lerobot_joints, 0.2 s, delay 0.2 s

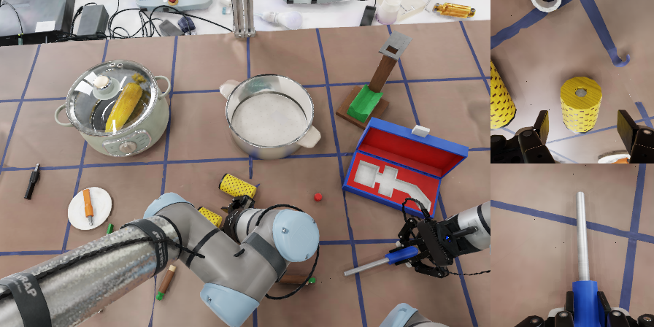R joints 48 -95 147 -116 -73 -151, 273 -340 23, -14 48 -87, 96 27 0, 24. L joints -132 -108 -120 -51 124 76, 355 80 65, 28 50 -82, -87 49 1, 66. Camera 174 -15 800, 41 3 -91, -2 -100 -5
{"right_j1.pos": 48.0, "right_j2.pos": -95.1, "right_j3.pos": 146.8, "right_j4.pos": -115.7, "right_j5.pos": -73.4, "right_j6.pos": -151.4, "right_grip.pos": 28, "left_j1.pos": -131.6, "left_j2.pos": -107.7, "left_j3.pos": -120.1, "left_j4.pos": -50.5, "left_j5.pos": 124.1, "left_j6.pos": 75.6, "left_grip.pos": 75}

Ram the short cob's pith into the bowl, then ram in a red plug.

{"right_j1.pos": 48.0, "right_j2.pos": -95.1, "right_j3.pos": 146.8, "right_j4.pos": -115.7, "right_j5.pos": -73.4, "right_j6.pos": -151.4, "right_grip.pos": 0, "left_j1.pos": -128.4, "left_j2.pos": -111.7, "left_j3.pos": -123.5, "left_j4.pos": -40.9, "left_j5.pos": 124.5, "left_j6.pos": 79.4, "left_grip.pos": 75}
